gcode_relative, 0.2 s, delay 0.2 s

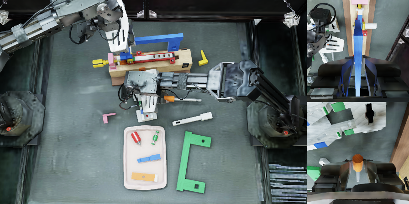R 81 -72 38, -2 -51 -86, 100 -4 1, 19. L 204 40 243, 3 -26 -97, 99 11 0, 12. Camera -180 -17 993, 25 -1 -97, 1 -100 1

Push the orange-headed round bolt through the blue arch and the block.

T1 G91 G1 X-4.6 Y3.8 Z4.0 A0.9 B-0.2 C7.8 S0.0
T2 G91 G1 X0.0 Y0.0 Z0.0 A0.0 B0.0 C0.0 S0.0
